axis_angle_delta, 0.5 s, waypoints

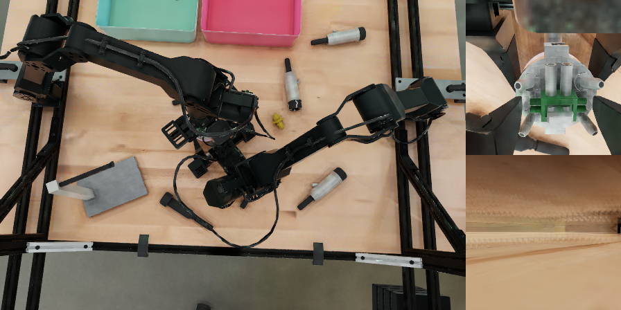R -77 54 27, 74 61 -28, -63 77 -1, 64. L -75 56 77, 1 1 -100, -66 75 1, 49. Camera -309 -16 884, 20 0 -98, 4 -100 0

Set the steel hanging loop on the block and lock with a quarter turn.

right position: 0.0 0.0 0.0; gripper: 2.3
left position: 0.0 -0.1 4.5; gripper: 5.0
